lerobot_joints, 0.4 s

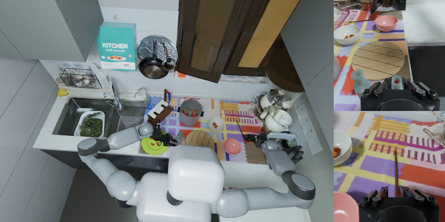R joints 50 8 -117 77 83 -13 -18, 539 -559 63, 61 13 -78, 25 -97 4, 29. L joints -4 -38 58 -105 -44 21 37, 387 -14 126, 0 -77 -64, -100 0 1, 24. Camera -89 42 1349, 52 3 -85, 9 -100 2
{"right_j1.pos": 49.5, "right_j2.pos": 8.0, "right_j3.pos": -116.8, "right_j4.pos": 77.5, "right_j5.pos": 83.2, "right_j6.pos": -13.4, "right_j7.pos": -17.7, "right_grip.pos": 32, "left_j1.pos": -4.0, "left_j2.pos": -37.7, "left_j3.pos": 57.8, "left_j4.pos": -105.3, "left_j5.pos": -44.0, "left_j6.pos": 21.2, "left_j7.pos": 36.5, "left_grip.pos": 27}

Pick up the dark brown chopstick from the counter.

{"right_j1.pos": 46.6, "right_j2.pos": 9.7, "right_j3.pos": -117.1, "right_j4.pos": 74.5, "right_j5.pos": 86.3, "right_j6.pos": -10.1, "right_j7.pos": -19.1, "right_grip.pos": 33, "left_j1.pos": -4.0, "left_j2.pos": -37.7, "left_j3.pos": 57.8, "left_j4.pos": -105.3, "left_j5.pos": -44.0, "left_j6.pos": 21.2, "left_j7.pos": 36.5, "left_grip.pos": 29}
